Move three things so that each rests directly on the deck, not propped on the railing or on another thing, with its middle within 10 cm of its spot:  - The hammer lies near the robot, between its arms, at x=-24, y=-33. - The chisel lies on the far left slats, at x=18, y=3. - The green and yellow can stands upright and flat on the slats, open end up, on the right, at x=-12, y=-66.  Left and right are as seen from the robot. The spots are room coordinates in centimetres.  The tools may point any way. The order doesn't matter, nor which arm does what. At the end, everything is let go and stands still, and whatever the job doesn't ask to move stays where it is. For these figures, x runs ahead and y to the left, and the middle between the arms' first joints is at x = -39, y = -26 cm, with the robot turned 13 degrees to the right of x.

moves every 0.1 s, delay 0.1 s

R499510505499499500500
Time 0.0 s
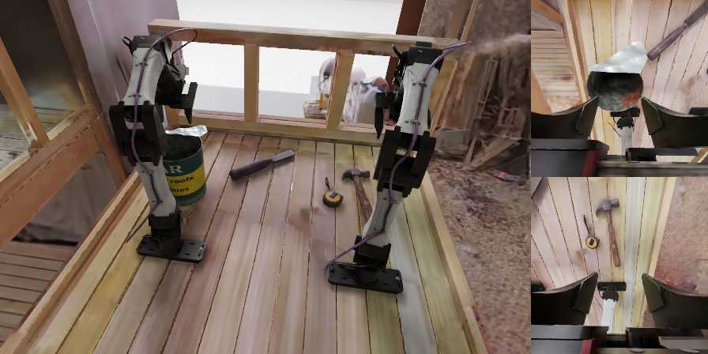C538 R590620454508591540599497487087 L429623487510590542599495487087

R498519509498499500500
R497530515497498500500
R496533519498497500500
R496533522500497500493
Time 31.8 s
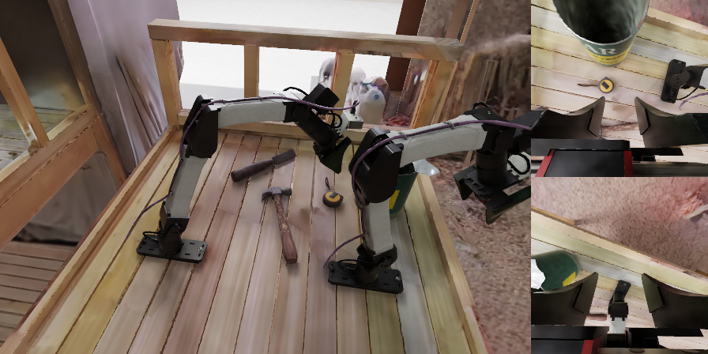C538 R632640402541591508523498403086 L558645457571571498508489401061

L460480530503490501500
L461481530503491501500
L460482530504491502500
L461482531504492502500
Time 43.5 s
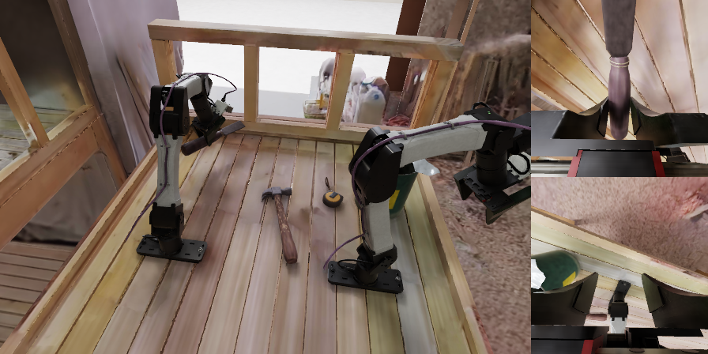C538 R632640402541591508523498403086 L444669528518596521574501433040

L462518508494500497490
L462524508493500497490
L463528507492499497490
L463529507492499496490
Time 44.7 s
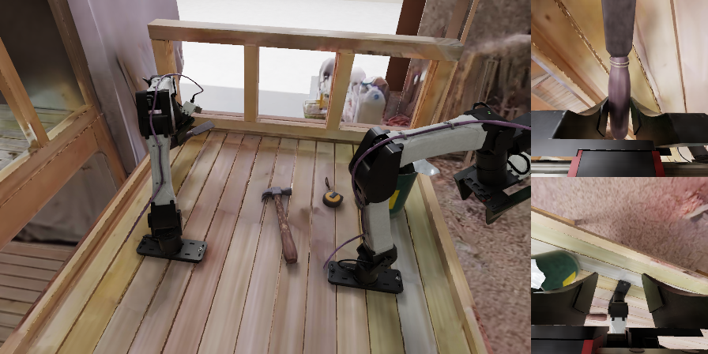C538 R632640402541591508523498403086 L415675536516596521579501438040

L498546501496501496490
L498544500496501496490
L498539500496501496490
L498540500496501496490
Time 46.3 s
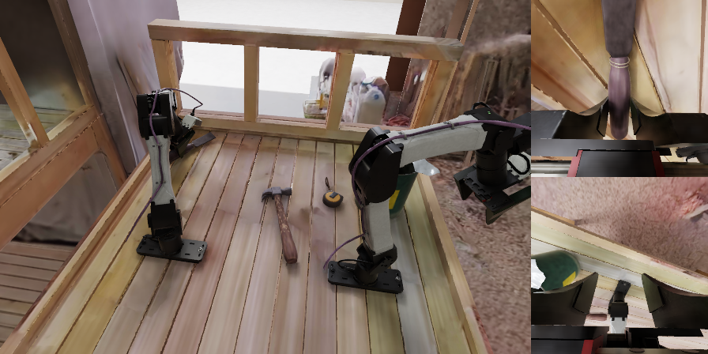C538 R632640402541591508523498403086 L414689536519596518578496437040

L500505500
L500505500
L500505500
L500505500
L500505500
L500505500
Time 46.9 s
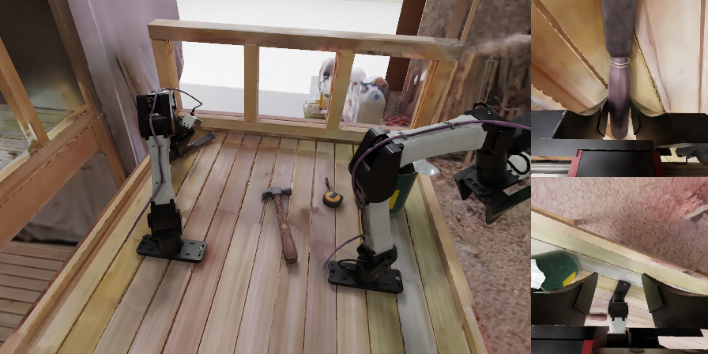C538 R632640402541591508523498403086 L414689536520596518578496437040

L500505500
L500505500
L500505500
L500505500500500500527
L500505500500500500527
L500505500500500500525
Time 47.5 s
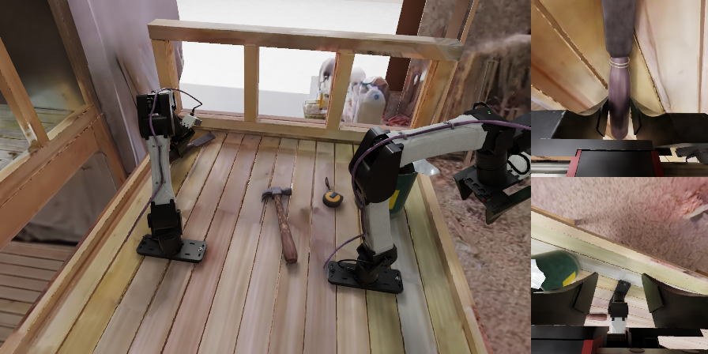C538 R632640402541591508523498403086 L414690536520596518578495437052

L500501497
L500501497
L500501497
L500501497
L500490497
L500479497
L500465494499500501505
L500451493
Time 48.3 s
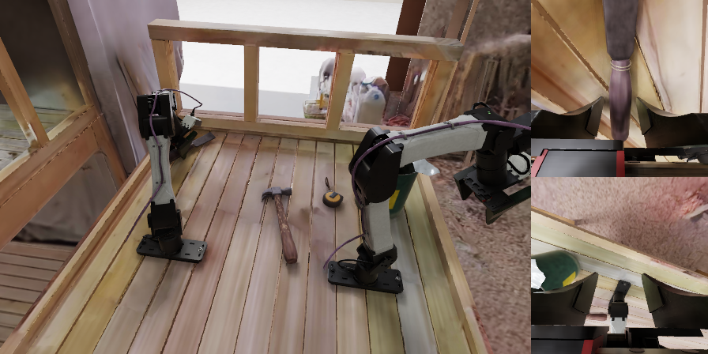C538 R632640402541591508523498403086 L414690537520596519578496437067

L502442484499500501512
L503440476498500501509
L504439469498500500514
L504429469500500501509
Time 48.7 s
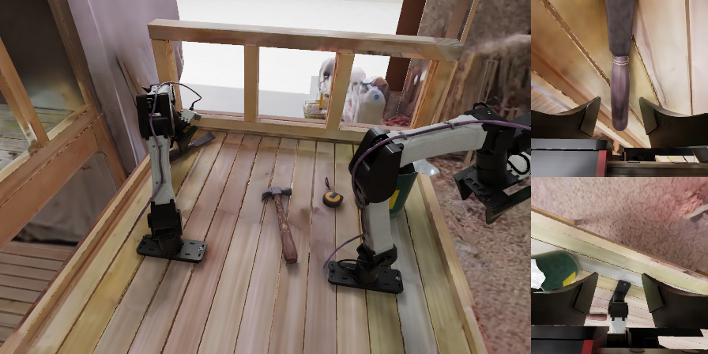C538 R632640402541591508523498403086 L414684536521596516578494437080

L502432478503500502506
L502442484505500502500
L502456487504500502500
L501465487
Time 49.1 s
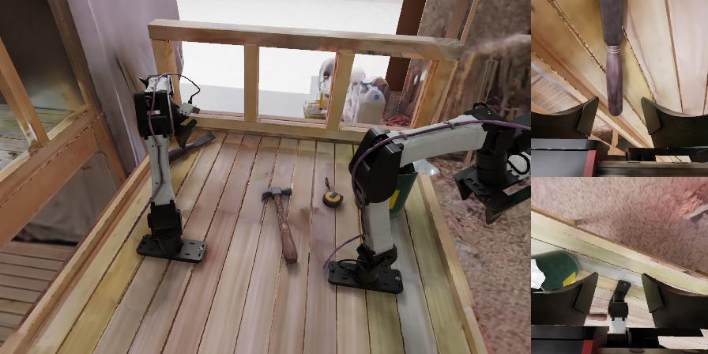C538 R632640402541591508523498403086 L415674533521596516578494438086

L501468487
L501468487
L501469489
L500474493
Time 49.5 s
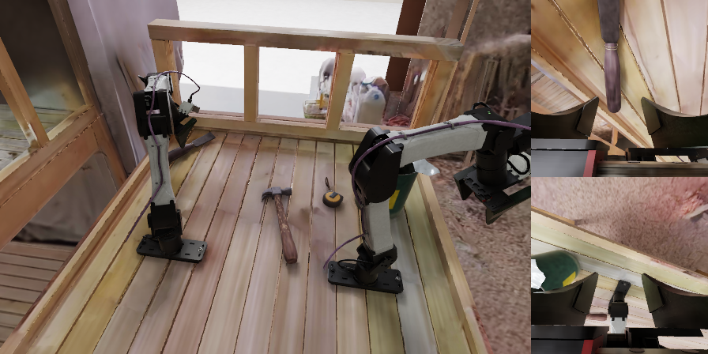C538 R632640402541591508523498403086 L415671531521597516578494438086

L500484496
L499494499
hold
L499501502
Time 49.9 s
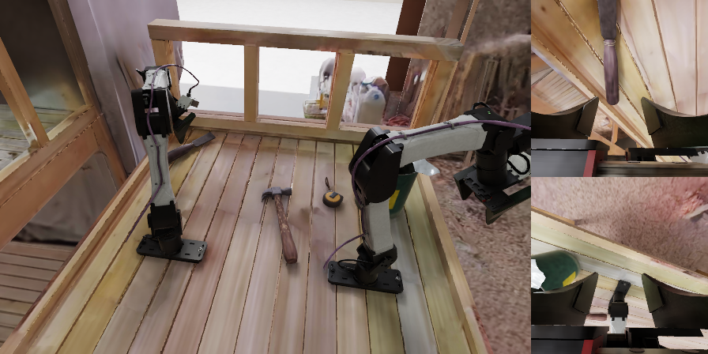C538 R632640402541591508523498403086 L415666529520596518578495437086

L499501503
L500501503
L500501503
L500502502
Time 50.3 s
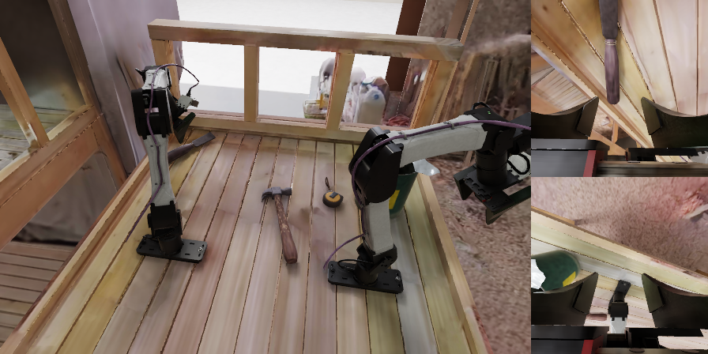C538 R632640402541591508523498403086 L415665529519596518578496438086

L500503501
L500503501
L500503501
L500503501
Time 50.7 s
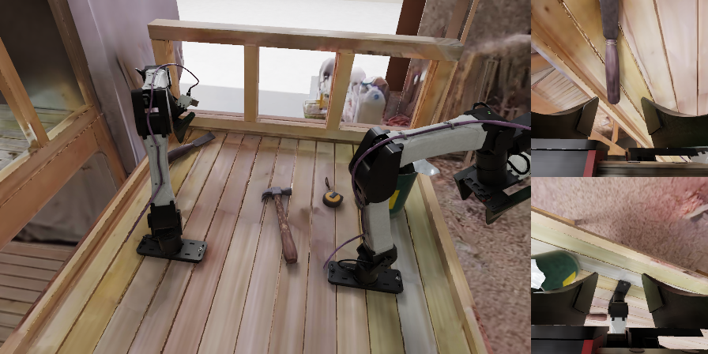C538 R632640402541591508523498403086 L415665529519596519578497438086

L500503501
L500503501
L500503501
L500503501
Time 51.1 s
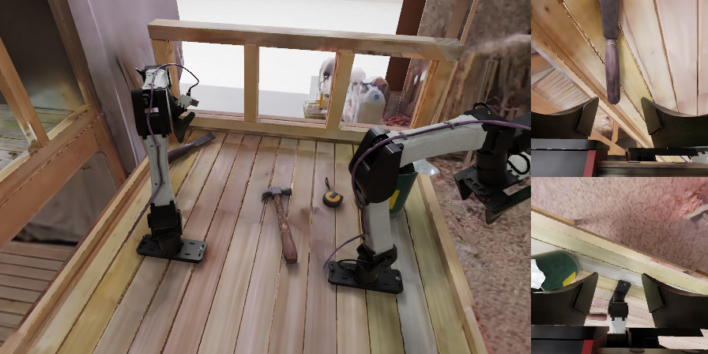C538 R632640402541591508523498403086 L415665529519596519578497438086

L500503501
L500503501
L500503501
L500503501
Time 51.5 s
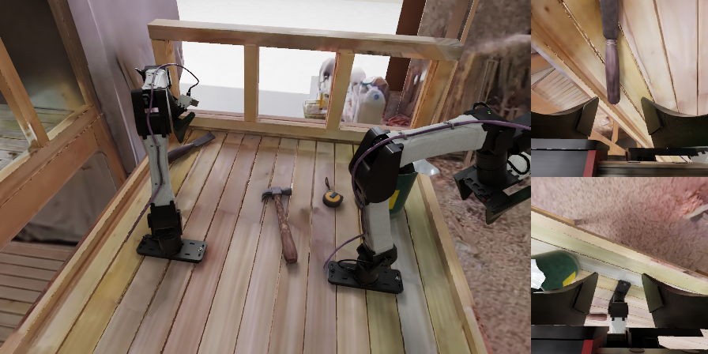C538 R632640402541591508523498403086 L415665529519596519578497438086

L500503501
L500503501
done
